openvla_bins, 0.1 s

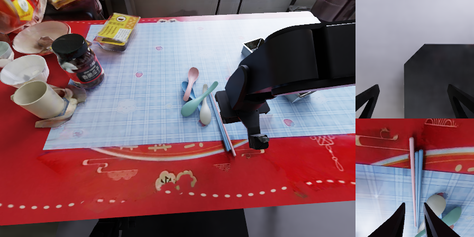R 136 1 417, -1 43 90, -99 14 -8, 26. L -242 408 696, 0 16 99, 100 -1 0, 99. Base. Camera 422, -1 -50 -86

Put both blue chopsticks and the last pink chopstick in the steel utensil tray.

130 133 131 125 130 127 70 128 128 128 128 128 128 253 128 128 128
